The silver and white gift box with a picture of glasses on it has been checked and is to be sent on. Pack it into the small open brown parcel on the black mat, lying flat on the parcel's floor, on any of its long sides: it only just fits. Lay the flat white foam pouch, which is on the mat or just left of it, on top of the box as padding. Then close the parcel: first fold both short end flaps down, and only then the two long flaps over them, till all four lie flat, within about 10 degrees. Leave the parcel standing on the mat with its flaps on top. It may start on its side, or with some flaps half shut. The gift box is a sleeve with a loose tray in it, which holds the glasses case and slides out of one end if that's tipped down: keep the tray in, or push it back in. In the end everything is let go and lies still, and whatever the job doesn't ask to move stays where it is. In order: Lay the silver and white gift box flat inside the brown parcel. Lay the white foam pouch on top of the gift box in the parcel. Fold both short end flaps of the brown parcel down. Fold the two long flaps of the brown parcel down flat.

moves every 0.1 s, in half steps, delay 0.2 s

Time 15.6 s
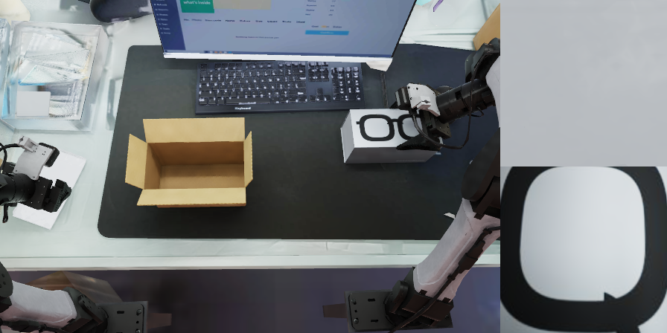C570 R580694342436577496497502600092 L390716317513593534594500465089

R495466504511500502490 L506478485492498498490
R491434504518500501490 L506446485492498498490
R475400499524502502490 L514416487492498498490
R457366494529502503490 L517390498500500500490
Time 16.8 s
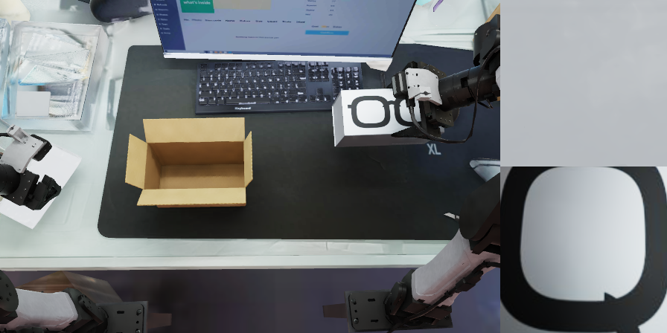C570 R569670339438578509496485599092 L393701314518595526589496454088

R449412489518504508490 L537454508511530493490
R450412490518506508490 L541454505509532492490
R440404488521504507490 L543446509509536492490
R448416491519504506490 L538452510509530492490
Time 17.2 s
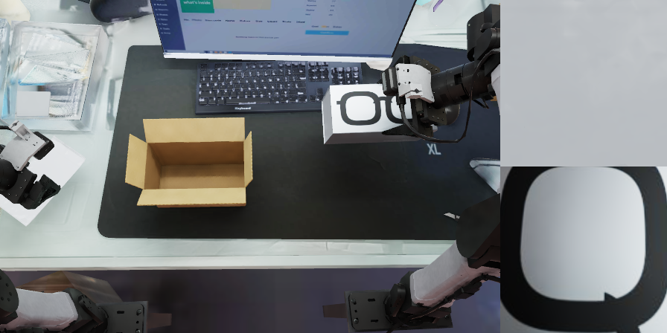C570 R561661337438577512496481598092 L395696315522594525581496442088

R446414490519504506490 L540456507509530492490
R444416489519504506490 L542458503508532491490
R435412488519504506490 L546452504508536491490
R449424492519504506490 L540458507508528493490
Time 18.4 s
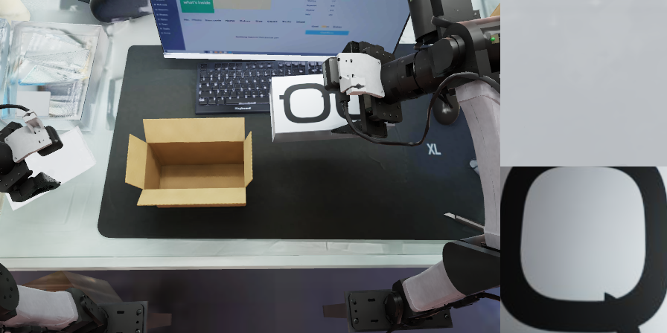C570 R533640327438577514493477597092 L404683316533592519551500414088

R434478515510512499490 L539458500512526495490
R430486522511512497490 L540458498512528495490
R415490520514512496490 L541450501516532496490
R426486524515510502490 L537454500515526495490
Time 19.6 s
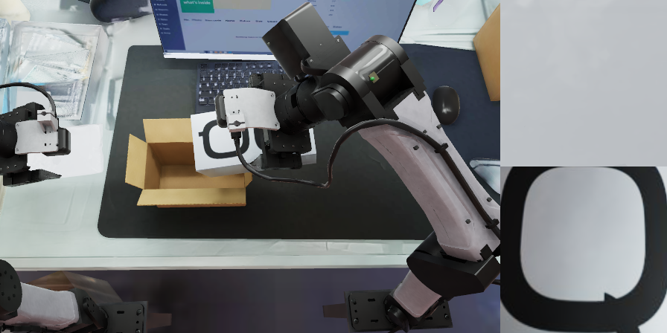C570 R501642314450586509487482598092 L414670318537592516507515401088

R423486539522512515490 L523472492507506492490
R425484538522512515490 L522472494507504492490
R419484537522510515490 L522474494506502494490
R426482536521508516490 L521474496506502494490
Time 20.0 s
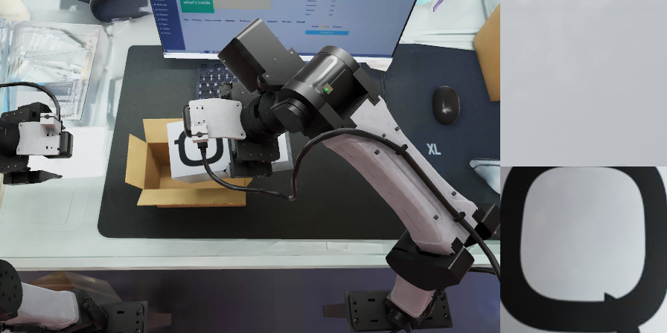C570 R492645312453588510488482598092 L415670318537591515502516401088

R435482537521510516490 L519474495506502494490
R441476538521510516490 L519474495506502494490
R438474536521508519490 L519474495506502494490
R436476535520508518490 L521474496506502494490
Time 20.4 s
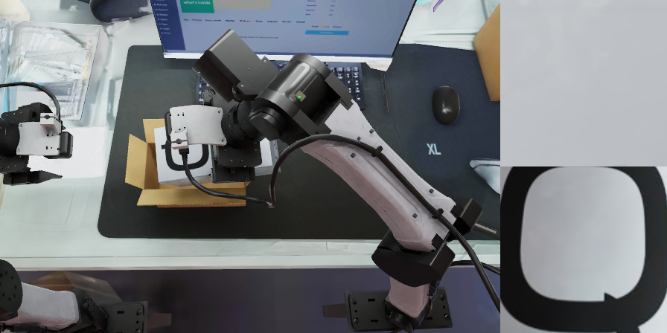C570 R486647311455589511488482598092 L415670318538591515501516401088

R443480534518508517490 L521474496506502494490
R443480534518508517490 L519476495506502494490
R446480534519508515490 L517478494506502494490
R444478533519506515490 L516480496506500494490
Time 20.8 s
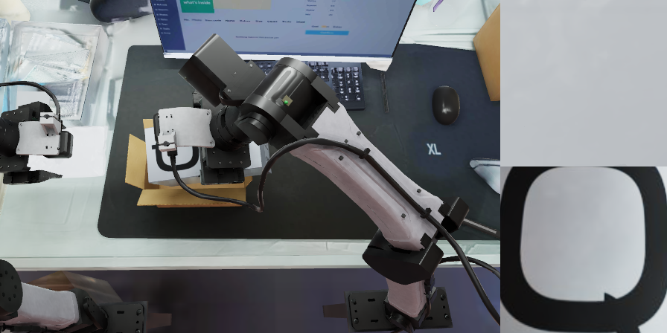C570 R482648311454588512488481597092 L416669318538591515501516401088

R451476534518506517490 L516480496505500496490
R461478533516506516490 L515480495505500496490
R469480530514508515490 L515480495505500496490
R469480530515508513490 L515480495505500496490
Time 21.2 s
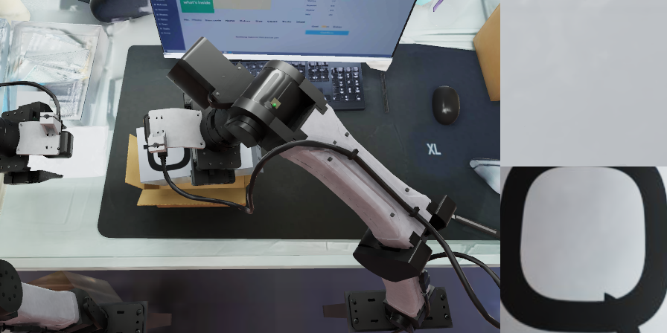C570 R479648311454588513488479597092 L416669318539591515501516401088

R469480530515506513490 L515480495505500496490
R469478530515506513490 L515480495505500496490
R467478529515506513490 L514480496506500497490
R467480529515506513490 L511482497
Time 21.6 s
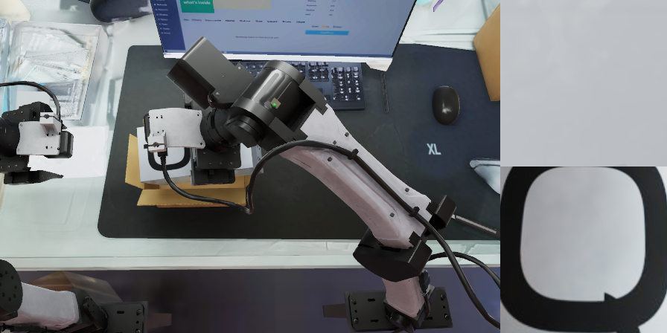C570 R479648311454588514489479597092 L416669318539591515501516401088

R470482529515506513490 L505488499
R470482529515506513490 L503494499
R470482529514506512490 L502496501
R470482529514506512490 L502496501
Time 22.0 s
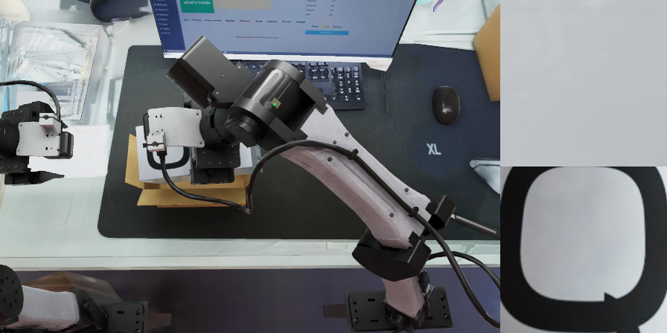C570 R479648312454588514489479597092 L418667317540590517501518402088

R470482529514506512490
R470482529515506513490
R470482529515506513490
R469482526513504514490
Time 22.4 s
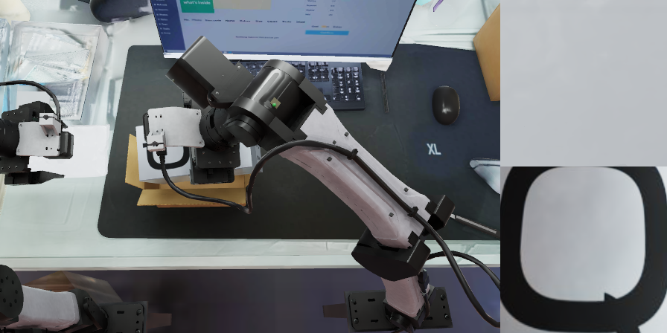C570 R479648312454588514489479597092 L418667317540590517501518402088

R469482526513504514490
R469482526513504514490
R469482526513504514490
R469482526513504514490
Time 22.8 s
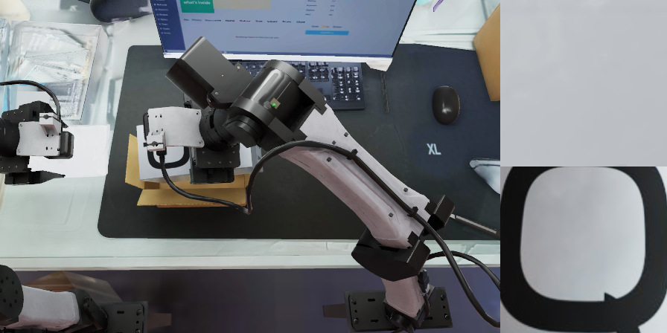C570 R479648312455588515490478597092 L418667317540590517501518402088

R469482526513504514490
R470482524513502514490
R472484521511502513490
R477488517510500510490
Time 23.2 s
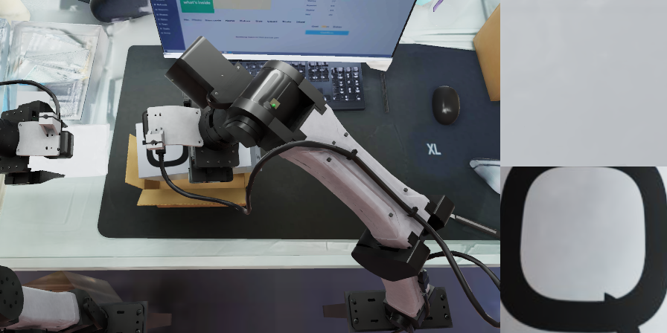C570 R478647313454587516491477597092 L418667317540590518501519402088

R480490514507500508490
R483492513507500508490
R484492512505500507490
R484492512505500507490
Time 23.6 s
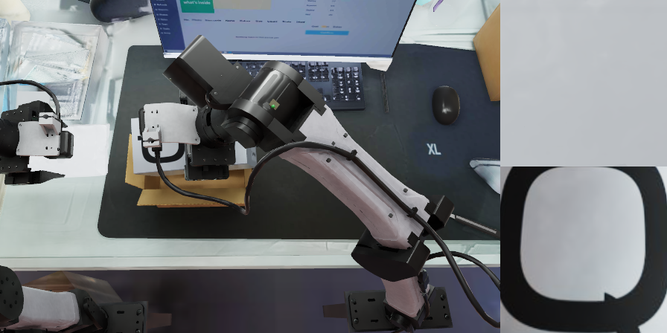C570 R477646314452586518492475596092 L418667317540590518501519402088

R486492513505500507490
R486492513505500507490
R476508505510498506490
R465524501516498504490
R465532496517496503490
R470504496522496510490
R478476506522500517490
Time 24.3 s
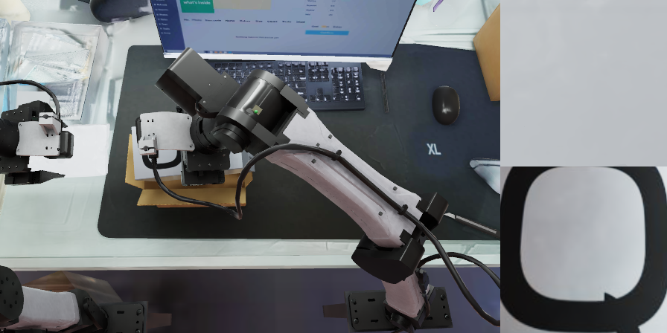C570 R475655313457589517489476597092 L418667317540590518501519402088

R490470510521500519490
R488478509516500516490
R483486506513498514490
R468486507514500512490
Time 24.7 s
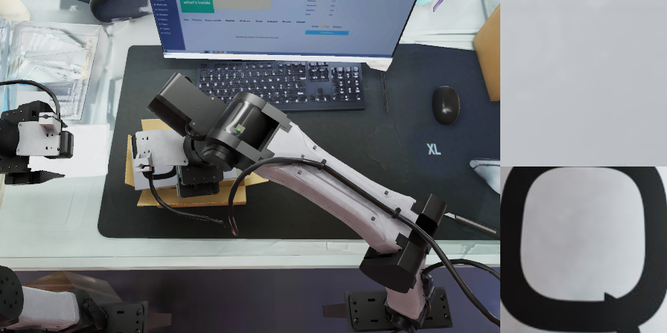C570 R473660312458588520488473596092 L418667317540590518501519402088

R458484506512500511490
R449484505510500510490
R440484507509500512490
R451486509507500511490
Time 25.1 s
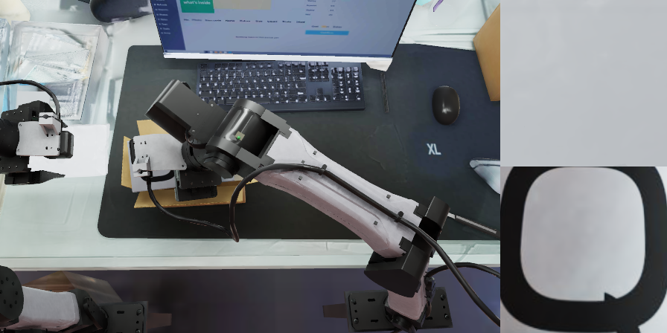C570 R471660311456587522488470595092 L418667317540590518501519402088

R470486508506500510490
R485490505503500515490
R493494508501500522490
R501498505500500528490
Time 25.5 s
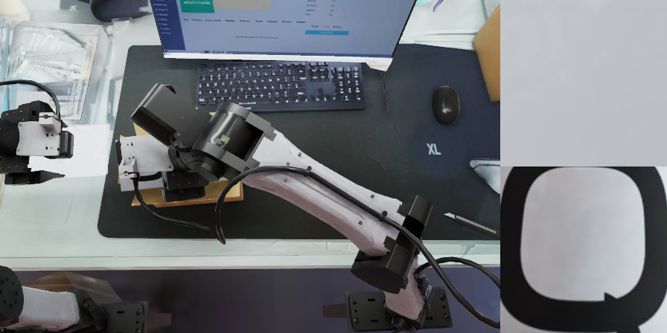C570 R466661311455586524488468594092 L418667317540590518501519402088

R513498505500502528490
R516496504497500529490
R514498503495500529490
R512498503494500531490
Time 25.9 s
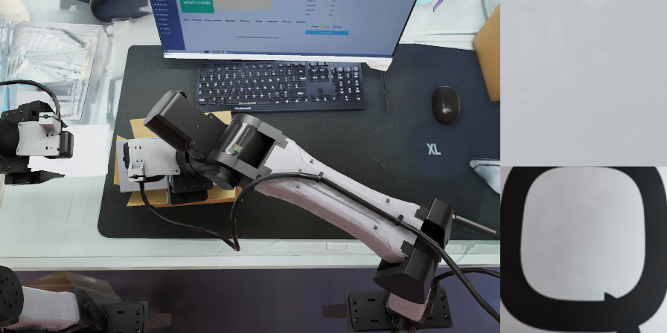C570 R467663311448582524491467594092 L418667317540590518501519402088

R513498501495498532490
R509494489494498527490
R504490477494498519490
R499486465491498516490
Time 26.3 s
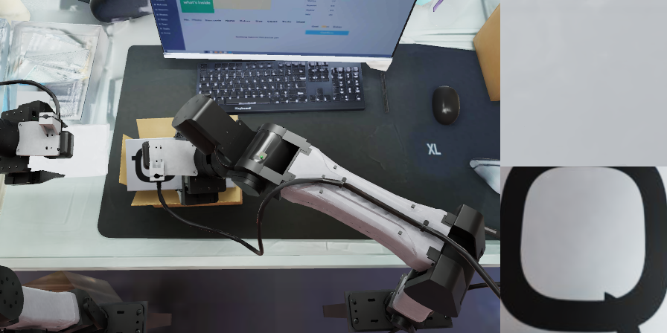C570 R471665311440577524496467594092 L418667317540590518501519402088

R503486458490498513490
R502484460491496511490
R500484463492494509490
R502488480486494508490
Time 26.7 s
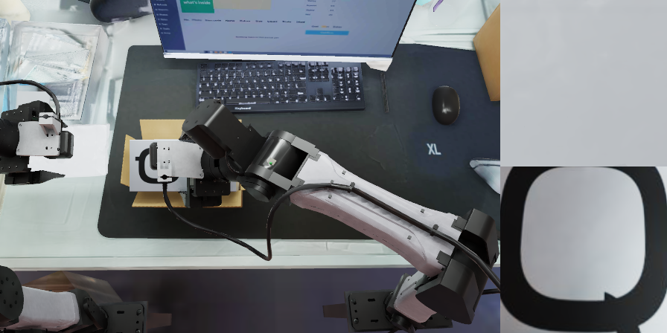C570 R472665310438575524499469595092 L418667317540590518501519402088

R501494494480494507490
R500500504475494507490
R498504515472496505490
R498508524474498506490
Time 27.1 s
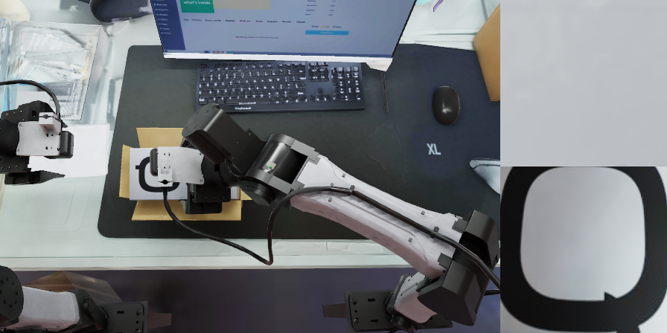C570 R472667307438576518498475597092 L418667317540590518501519402088

R499508522473496507490
R500508516474496508490
R499510513475496507490
R498518511480496507490
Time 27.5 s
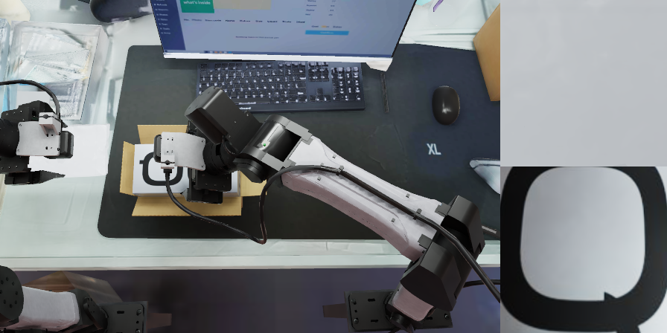C570 R472671311439578509499487599092 L418667317540590518501519402088

R498522511480496507490
R499524509484496507490
R499526509486496508490
R499518506489496507490
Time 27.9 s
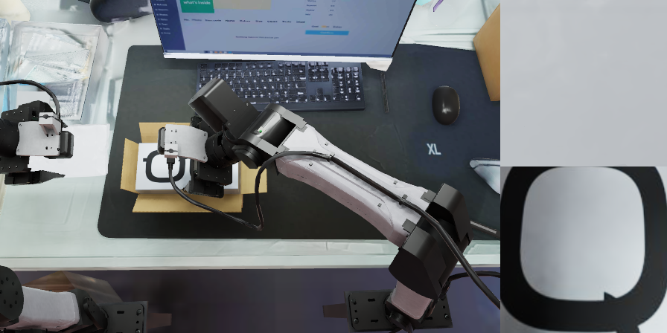C570 R473675313439579503499496600092 L418667317540590518501519402088

R498522503492496507490
R496524502493496508490
R497526501493496508490
R496520502495496509490
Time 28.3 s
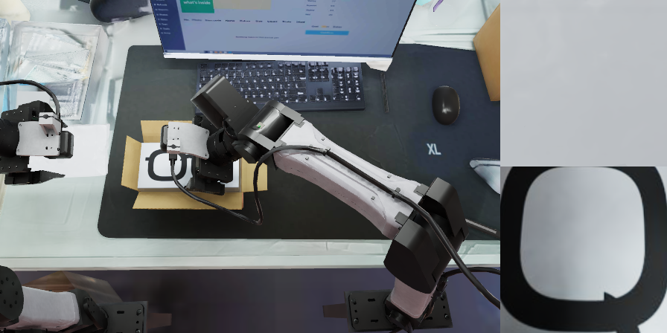C570 R473678314439579501499499600092 L418667317540590518501519402088

R496518502496496507490
R497518505496496507490
R497522505496496507490
R497524505496496507490
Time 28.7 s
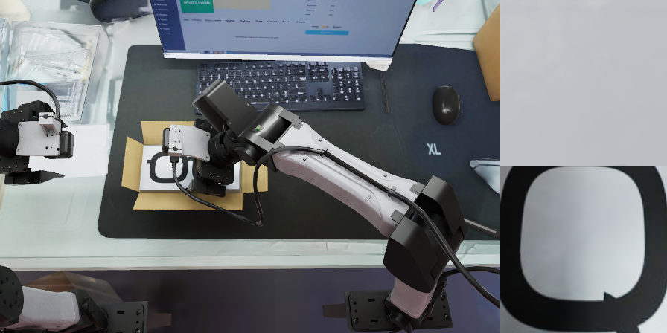C570 R473680314439579500499499600092 L418667317540590518501519402088

R497522505496496507490
R496522502497496505490
R497520501497496505490
R497520501498496503490
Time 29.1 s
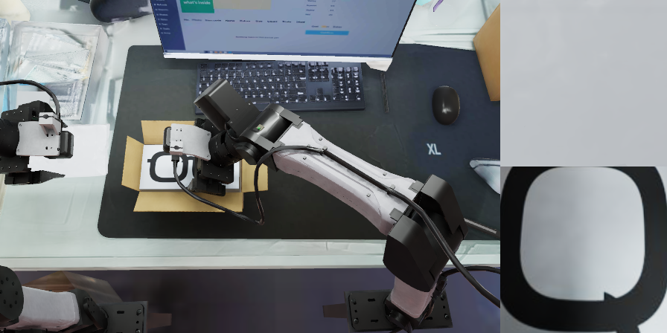C570 R473681315438578499499500600092 L418667317540590518501519402088

R497520501498496503490
R497520501498496503490
R499520502498496503490
R499520502498496503490
R497520501498496503490
R497520501498496503490
R497520501498496503490
R497520501498496503490
R497520501498496503490
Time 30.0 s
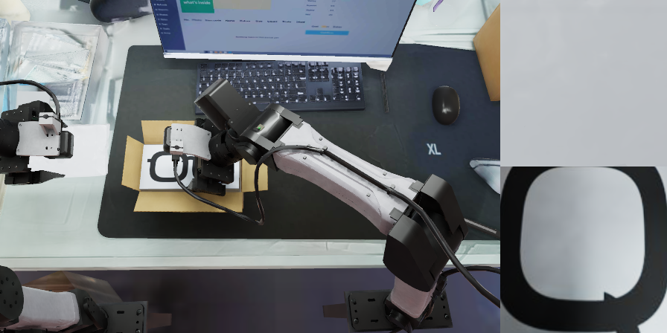C570 R473681315438578499499500600092 L418667317540590518501519402088

R497520501
R499520502
R499518502
R500518500
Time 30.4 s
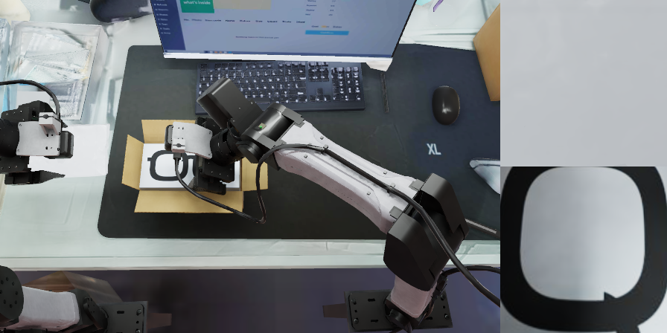C570 R473681316436577498499501600092 L418667317540590518501519402088

R500518500
R500518500500498500514
R500518500
R500518500
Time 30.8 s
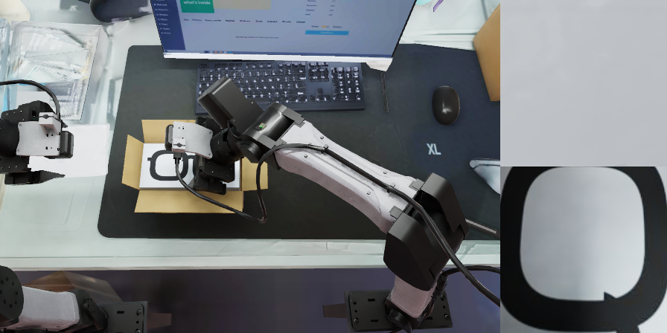C570 R473681316436577498499501600092 L418667317540590518501519402088

R500518500
R502518501
R506518501
R508518502501500494500
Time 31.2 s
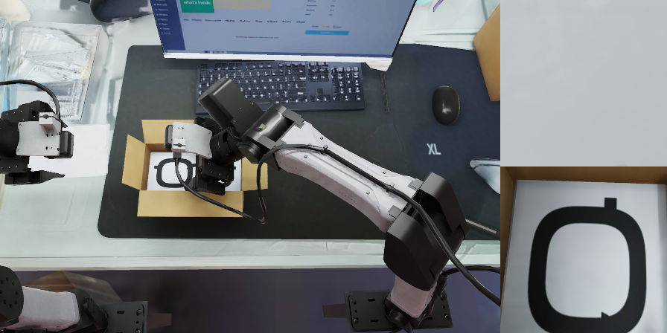C570 R472681315434575498498502600093 L418666317540590518501519402088

R509518501500500493500
R516494500500500493500 L530494501499502497490
R521472500500500493500 L559488502500502493490
R528452500501500491500 L584482502499500490490
